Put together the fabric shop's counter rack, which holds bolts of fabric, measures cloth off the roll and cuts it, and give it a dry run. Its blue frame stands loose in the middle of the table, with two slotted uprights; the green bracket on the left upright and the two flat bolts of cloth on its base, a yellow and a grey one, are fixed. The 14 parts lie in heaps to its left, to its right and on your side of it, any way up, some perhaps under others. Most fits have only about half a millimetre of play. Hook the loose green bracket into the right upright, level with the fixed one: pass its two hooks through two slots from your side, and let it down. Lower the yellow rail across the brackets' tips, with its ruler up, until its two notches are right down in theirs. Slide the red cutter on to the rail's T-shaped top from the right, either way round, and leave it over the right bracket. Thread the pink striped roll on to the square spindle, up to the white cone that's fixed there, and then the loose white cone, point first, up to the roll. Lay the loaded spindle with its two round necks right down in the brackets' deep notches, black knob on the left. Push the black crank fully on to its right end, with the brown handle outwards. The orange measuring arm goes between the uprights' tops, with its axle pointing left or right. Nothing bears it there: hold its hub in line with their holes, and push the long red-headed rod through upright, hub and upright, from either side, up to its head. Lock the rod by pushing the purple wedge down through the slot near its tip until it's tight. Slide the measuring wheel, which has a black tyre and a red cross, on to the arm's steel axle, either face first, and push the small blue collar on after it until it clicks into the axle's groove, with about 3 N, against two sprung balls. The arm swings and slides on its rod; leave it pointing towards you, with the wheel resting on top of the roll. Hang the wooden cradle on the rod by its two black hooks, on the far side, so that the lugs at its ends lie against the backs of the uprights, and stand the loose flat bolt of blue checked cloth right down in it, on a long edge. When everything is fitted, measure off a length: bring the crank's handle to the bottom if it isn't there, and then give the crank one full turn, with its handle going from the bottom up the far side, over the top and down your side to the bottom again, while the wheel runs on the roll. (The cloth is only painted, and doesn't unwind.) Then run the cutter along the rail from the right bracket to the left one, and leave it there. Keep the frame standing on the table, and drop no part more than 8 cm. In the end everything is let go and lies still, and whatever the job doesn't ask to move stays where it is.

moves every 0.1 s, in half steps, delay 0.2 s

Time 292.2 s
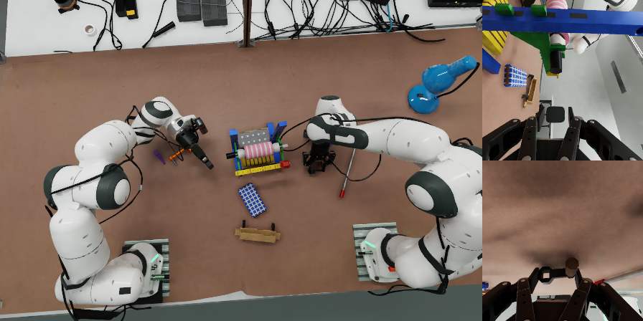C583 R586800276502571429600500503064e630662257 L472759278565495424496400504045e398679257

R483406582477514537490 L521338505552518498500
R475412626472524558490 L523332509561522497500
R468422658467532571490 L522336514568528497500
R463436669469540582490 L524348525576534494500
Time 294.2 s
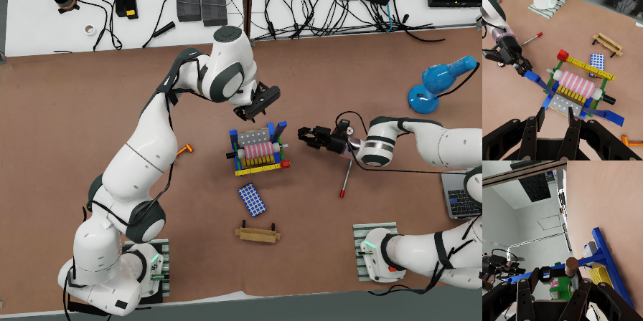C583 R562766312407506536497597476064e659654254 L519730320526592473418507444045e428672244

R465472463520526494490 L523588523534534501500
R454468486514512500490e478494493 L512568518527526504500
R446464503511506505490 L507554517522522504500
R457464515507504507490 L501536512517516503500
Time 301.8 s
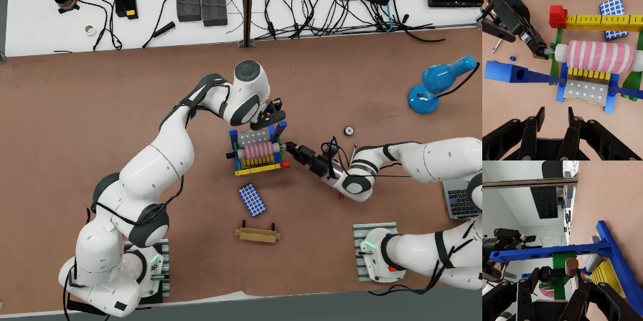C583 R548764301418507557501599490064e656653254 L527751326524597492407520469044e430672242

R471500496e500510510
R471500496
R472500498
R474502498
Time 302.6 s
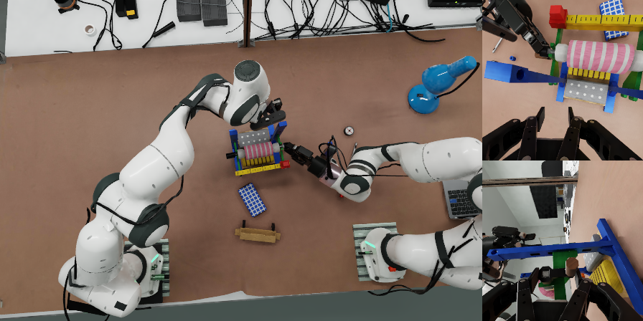C583 R546764300418508557502599490064e656654254 L527751326524597492407520469044e430672242

R482502498
R487502499
R493502500
R496502501
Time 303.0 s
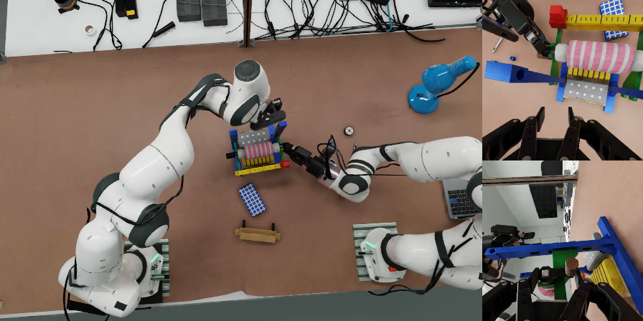C583 R544764300418508557502599489064e656654255 L527751326524597492407520469044e430672242

R496500501
R496500501
R496500501
R496500501
hold
R496500501
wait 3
R497500499501500497514 L501500502500500500489
R497500499501500497513 L501500502500500500489
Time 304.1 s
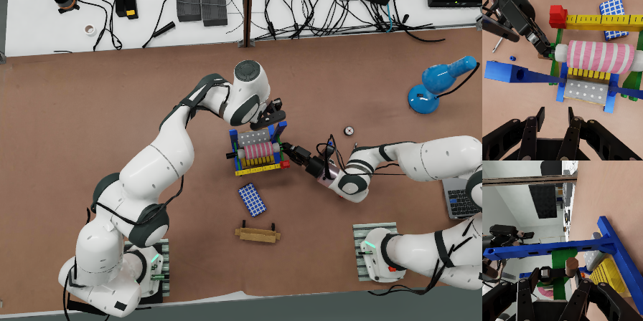C583 R544764300418508557502599489064e656655256 L527751326524597492407520469044e430672242

R497500499501500497513 L501500502500500500490
R497500499499500498509
R508502502
R518502505
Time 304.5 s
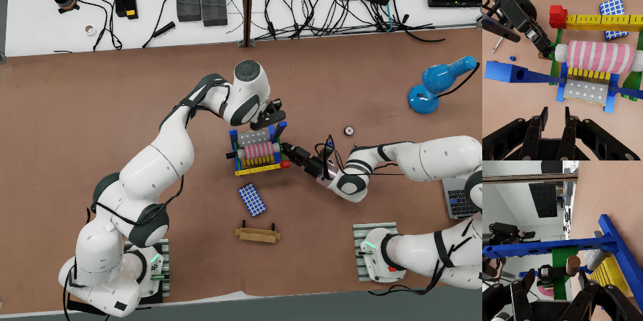C583 R542764299418508556502599490077e655655256 L527751326524597492407520469033e430672242

R521502505
R521500505
R517500503
R513498498
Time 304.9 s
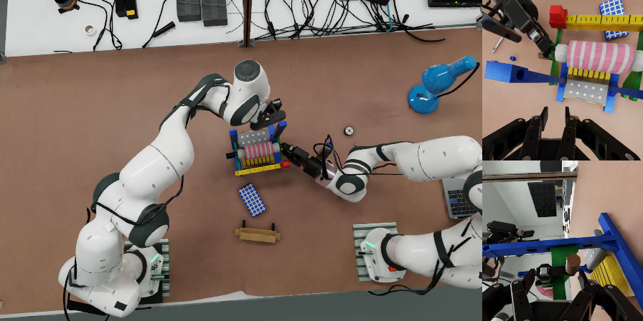C583 R542764300418508557503599489077e655655256 L527751326524597492407520469033e430672242

R507498493
R519496482 L483502507498490504500
R532492473502498503500 L466504514496482508500
R559488459 L431508523493464515500
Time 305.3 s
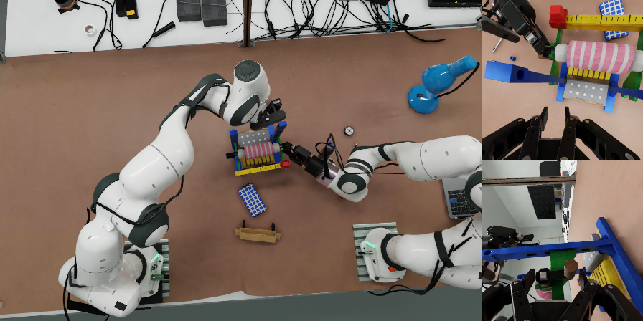C583 R544765300419509558503599488077e656655256 L527751326524597492407520469033e430672242

R580482450 L403512528490450521500
R612488476507496503500 L368516530489432527500
R636496511510496500500 L343518525488418532500
R658502542511496502500 L325520511489410537500
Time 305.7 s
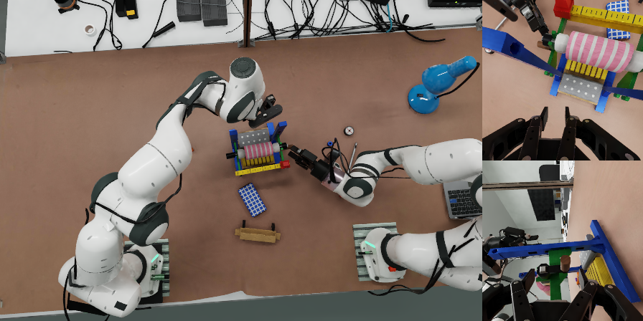C583 R552766296420510559503599488077e659653253 L520753330520598492414514452033e429672242

R668504557511496502500 L316524497490406538500
R671502548507496503500 L314528477492404537500
R670498536505496504500 L313532464494404538500
R668490516501494504500 L313538444497404538500
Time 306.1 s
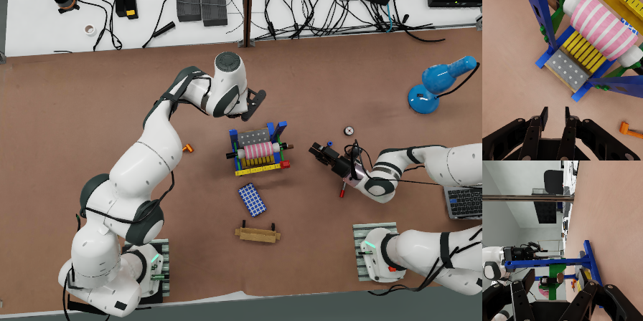C583 R576768302420509559506600494077e667650248 L498758334509599492443499418033e426668242

R668482501499494506500 L314542431500404539500
R663474480496494505500 L317548417504406538500
R661468462495494506500 L319550406507406539500
R635466449492494506500 L328550395508412536500
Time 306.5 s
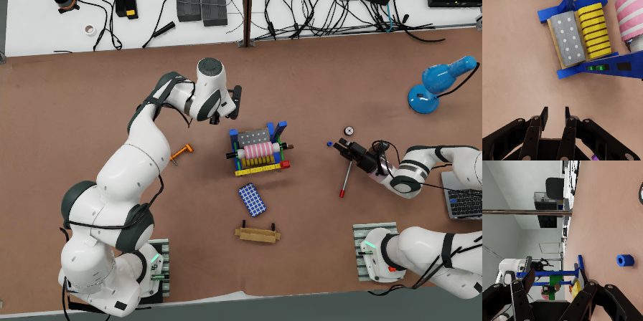C583 R603770306420508560506600495077e677649242 L474765329497599489491488401033e421660238

R610464441490494507500 L338548391508418536500
R574466442490494507500 L362540398509432530500
R550468446491492508500 L383532410508444526500
R523476460495492506500 L413528429509462520500
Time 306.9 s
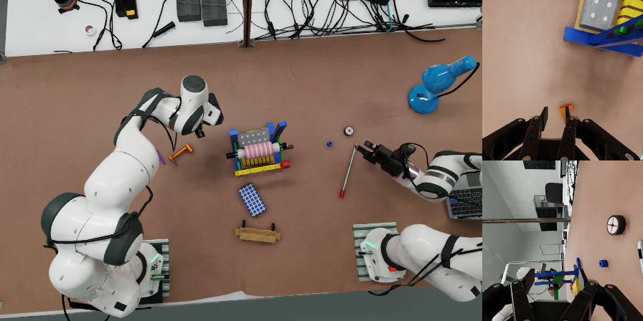C583 R626767301421508560504600492077e681645234 L452775317487598485539491408033e417653232

R507482471496492505500 L430528444509474516500
R498486479496492505500 L450530462508488512500
R493488483496492505500 L459530472506496508500
R494490485498492504500 L469518483506500508500
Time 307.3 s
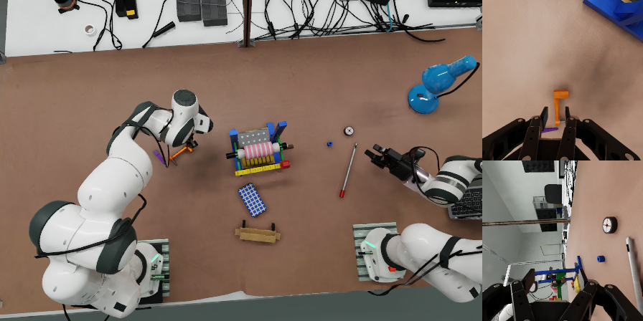C583 R631765297421509560503599490077e680642229 L441781308483597483558496419033e415650228

R494490485498492504500 L473506489506502508500
R497490488499494503500 L478498496505502507500
R500494493 L479494497505502507500
R499496496 L479494497505502507500
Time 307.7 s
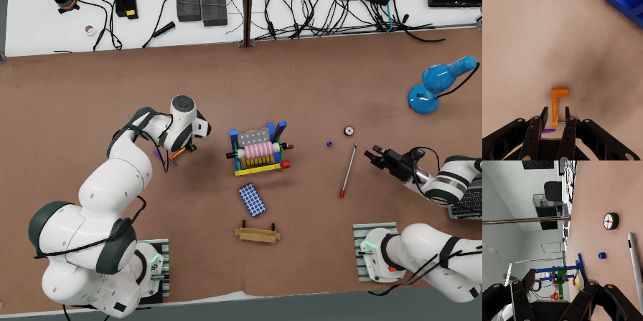C583 R630764296419508559502599489077e680642229 L440785305483597483560496420033e415650228

L479494497505502507500
L482494495505502507500
L488494493
L494492495
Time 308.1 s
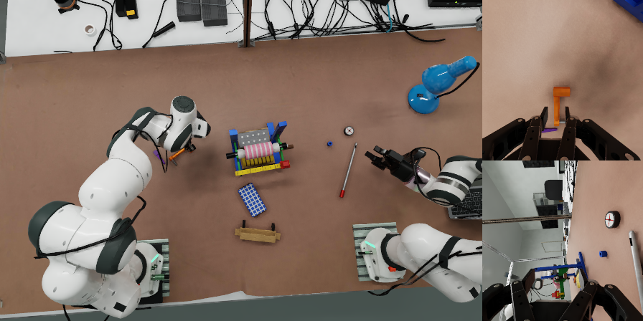C583 R631763295419508558502599489077e680642229 L438785306481597484560498420033e415649228

L497492495
L499494498
hold
hold
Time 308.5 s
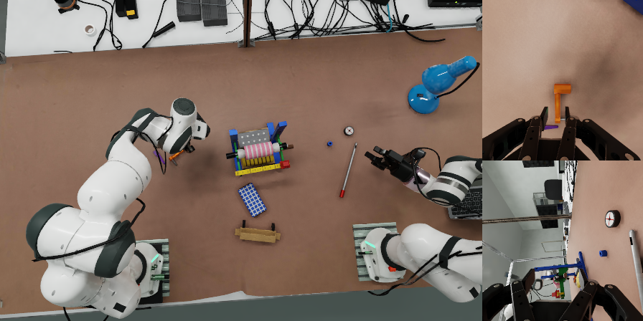C583 R630763295418508557502599489077e680642229 L437784305479597485559500419033e415649227

L501504502
L501504502
L501504502
L501504502
L501504502
L501504502
L501504502
L497522502
L493540500
L488558496
L484570494
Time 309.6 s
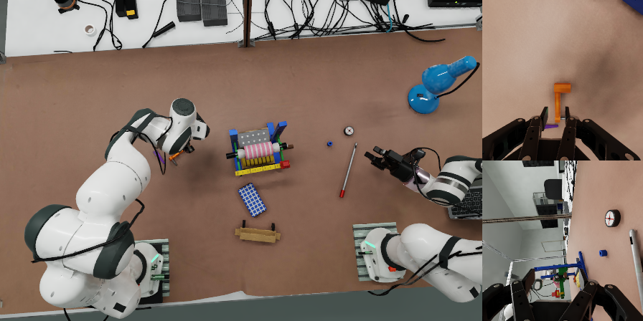C583 R630763295418508557502599489077e680642229 L437785305479597485559500419033e415648226

L485568496
L486558497
L487544499
L488534501
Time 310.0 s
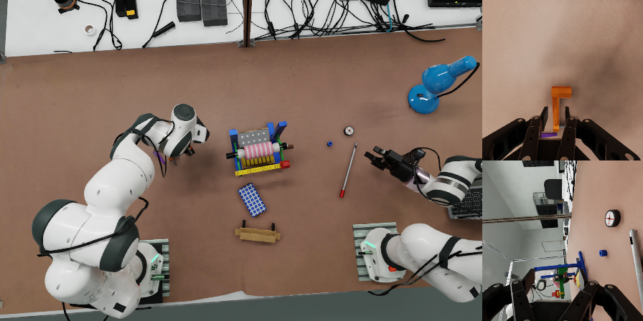C583 R630763295418508557502599489077e680642229 L435794303479597485559500419033e416651229

L489524502
L491518501
L492512503
L495508503
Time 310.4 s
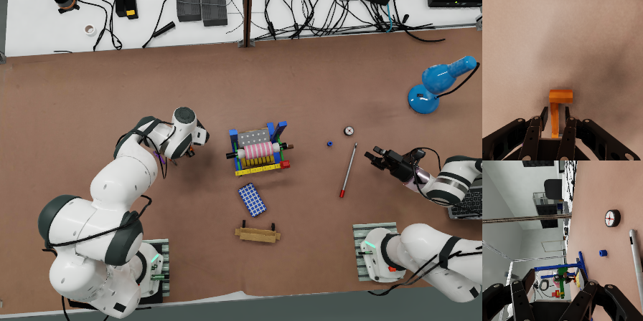C583 R630763295418508557502599489077e680642229 L434799303479597485559500419033e417653231

L495506503
L495504503
L495504503
L495504503
L495504503
L497504502
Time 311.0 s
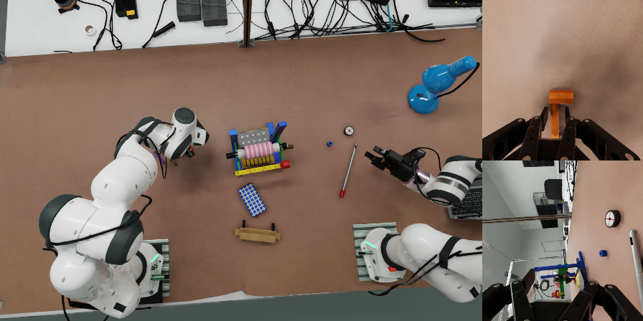C583 R630763295418508557502599489077e680642229 L434799303479597485559500419033e417653232

hold
L503502501
L506500501
L506500501
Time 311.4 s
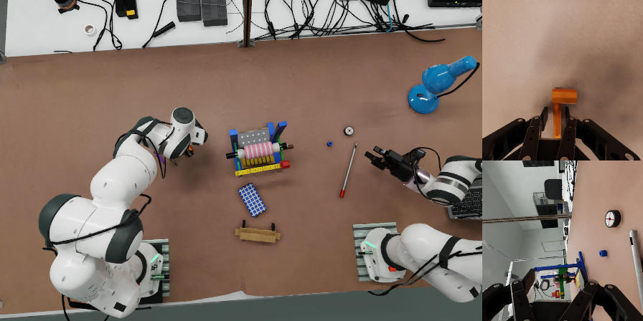C583 R630763295418508557502599489077e680642229 L433800303479597485560501420033e417654232

L504498502
hold
hold
hold
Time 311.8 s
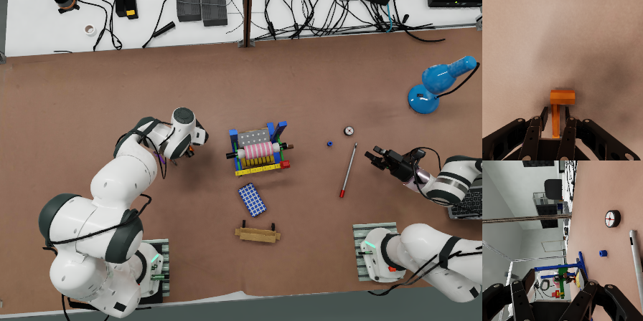C583 R630763295418508557502599489077e680642229 L434800303479597485559500419033e417654232

hold
hold
hold
hold
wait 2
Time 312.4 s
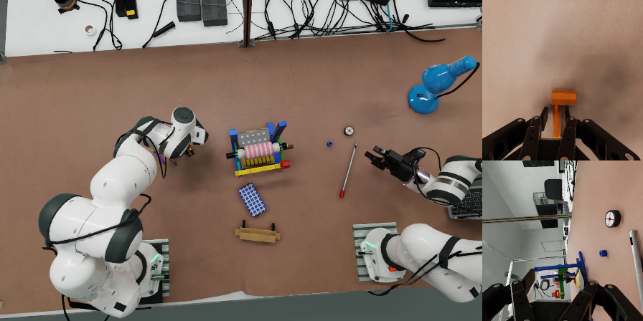C583 R630763295418508557502599489077e680642229 L434800303480597485559500420033e417654232

R501502502498500501488 L499500498497500499466
R501502502498500501488 L499502498497500499466
R501502502498500501488 L499500498497500499468
L501502497497500499485
L501502497497500499486
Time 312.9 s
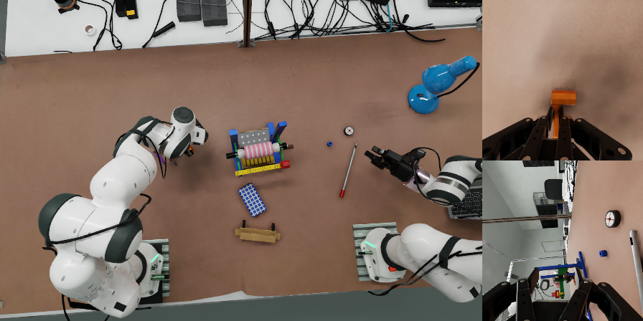C583 R630763295418508557502599489065e680642229 L434800303480597485560500420014e417654233

L501502497498502501486
L501502497498502501486
hold
hold
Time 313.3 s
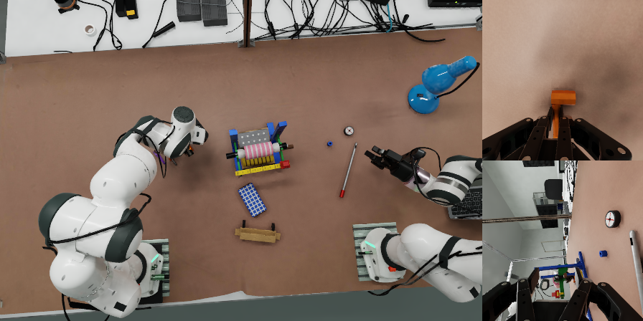C583 R630763295418508557502599489065e680642229 L433800303479597485560500420014e417654233

hold
hold
R500506510493494490500 L501488497500500500490
R497510521487488477500 L501472497
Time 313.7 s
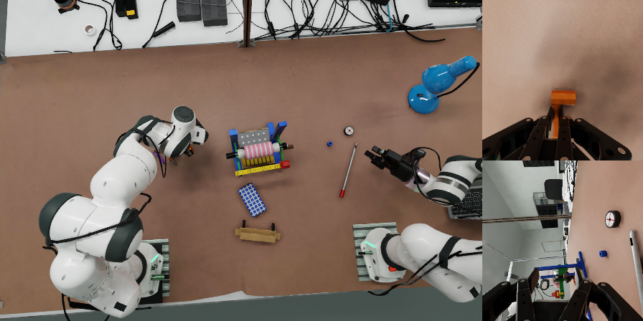C583 R630763295418508557502599489065e679642229 L433800303479597484559500419014e417654233

R494516538479478459500 L501444497
R486512551472470442500 L500416500
R483508560467462428500 L500376500
R483502560466458419500 L500344500
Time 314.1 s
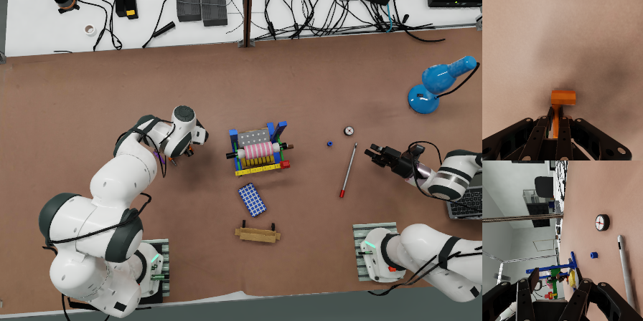C583 R632767298418516554508598484065e678641229 L433799303479596483559499419014e417654233

R486502558464454416500 L499340496505500497490
R496506558464456416500 L498350494505500497490
R502512557467460421500 L497380492505500497490
R506518559470464428500 L497406492
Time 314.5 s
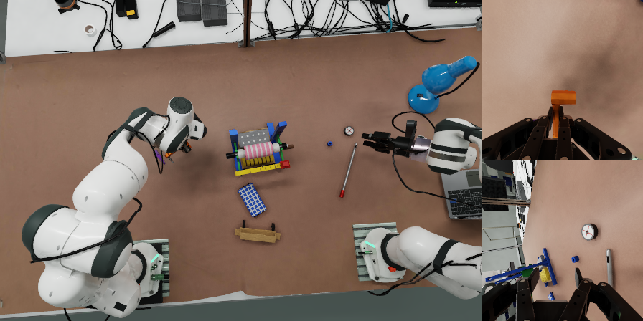C583 R628771309424559528551580470065e661635224 L434781304478596483559499420014e413647226

R508524555473468436500 L497442492
R511530555473470443500 L498466494
R509536559473470443500 L497482495
R510538564472470444500 L498486497
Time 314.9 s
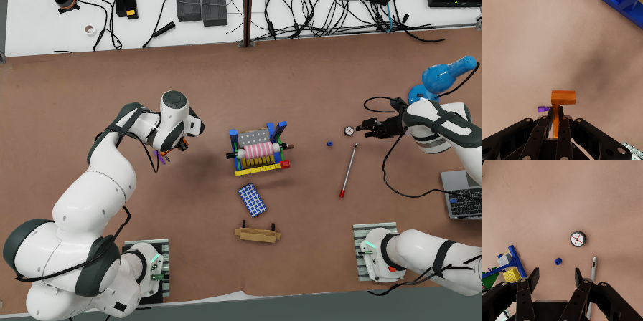C583 R627772316450587503583549471065e656636226 L434768303479596484560499420014e409643219

R510538564470470445500 L498486497
R511534563468472447500 L498486497
R517540549474478455500 L498486497
R520546537481484465500 L498488497
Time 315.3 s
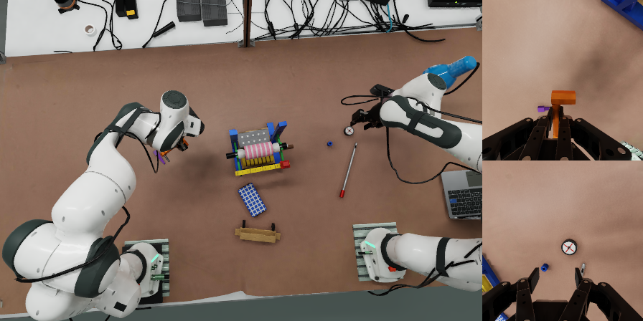C583 R626776324478596485596519480065e657641237 L434768303479596484559499420014e409642219

R525550519487488477500 L497490495
R532550505493492486500 L495494493
R536532500495496489500 L495500493
R536516500498496489500 L497502495
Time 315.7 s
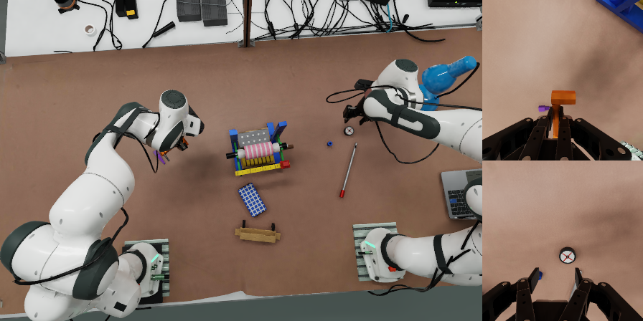C583 R624782328493597476599504486065e655648248 L434766304480597485559500420014e409642218

R532504505500496490500 L499504498
R528498505500496490500
R527498504500496490500 L501502504
R527498504500496490500 L501502504
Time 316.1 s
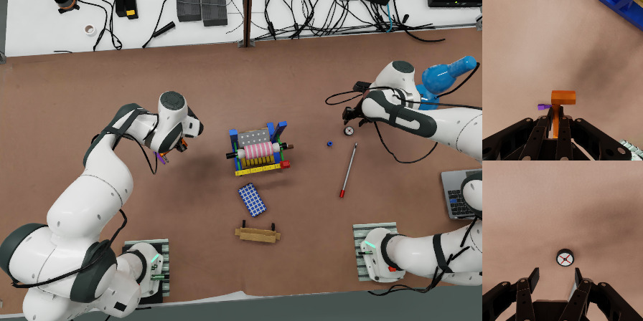C583 R625785328493596474599503486065e656650251 L433766302480597484559499419014e408641217

R523500501500496493500 L502502506
R516498499 L502502506
R509498499 L503502505
R503498498 L502502503
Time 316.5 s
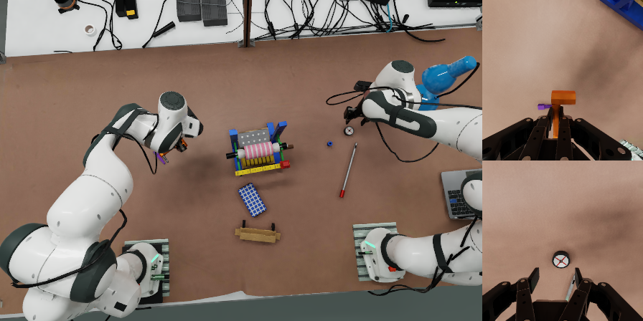C583 R627785328496597475599500488065e656650251 L433766302480597484559499419014e408641217

L502502503
hold
hold
hold
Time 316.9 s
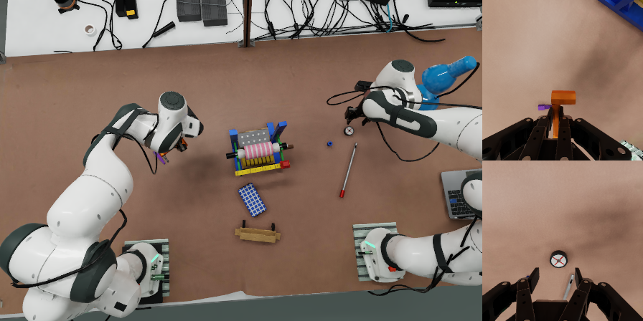C583 R628785328498597474599499488065e656650251 L433766303480597485559500419014e408641217

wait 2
R501518494
R500536490
R499556484500502500500
R498572482
R496572483
R494566485
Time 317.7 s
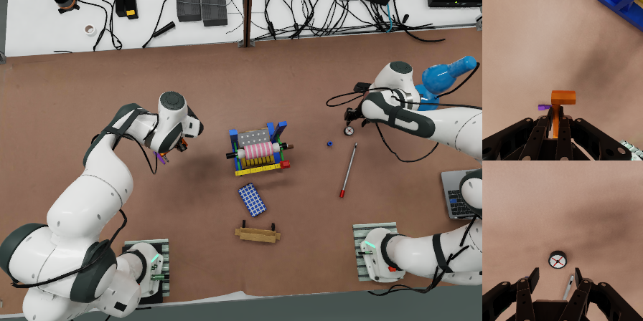C583 R629788327498596473599499488065e656651252 L433766303480597485559500419014e408641217

R495552489
R496540491
R497530492
R498524494
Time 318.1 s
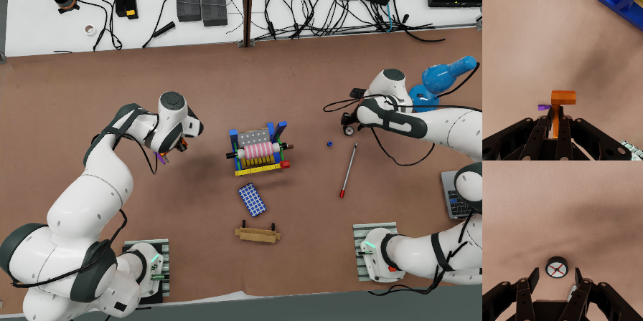C583 R628796325498596473599499488065e656655255 L433766303480597485559500419014e408641217

R498516494
R499512496
R499510496
R498510497
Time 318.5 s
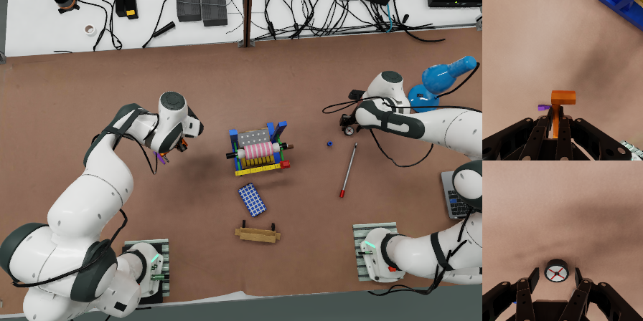C583 R628799325498596473599499488065e656656256 L433767303480597485559500419014e408641217

R498508497
R499508496
R499504496
hold
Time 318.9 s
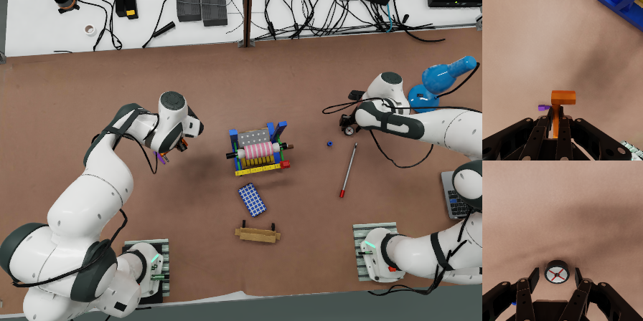C583 R628800325498596474599499488065e656656256 L434766303480597485559500419014e408641217

hold
R503496501
R503496501
R503496501
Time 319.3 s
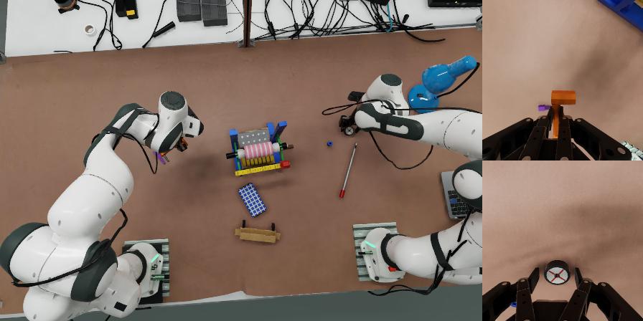C583 R628801324498597474599499488065e656656256 L434767303480597485559500419014e408642217

R501496502
R500496500
R500496500
R500496500
R500496500500500500460
R500496500500500500460
R500496500500500500460
R502498499500500500460
R501500497500500500460
